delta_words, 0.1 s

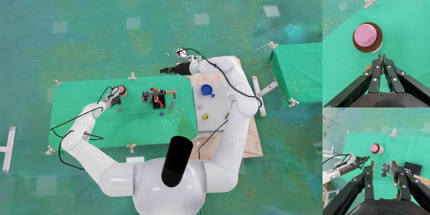R 18 959 536, -65 70 31, 76 59 27, 36. L -328 1286 491, 14 84 53, 86 16 -49, 4. Camera 1415, 0 95 30, 100 0 0

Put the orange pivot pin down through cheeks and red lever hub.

R right 0 tipaway 0 open 1 L right 14 up 19 away 1 tipaway 1 cw 4 close 4
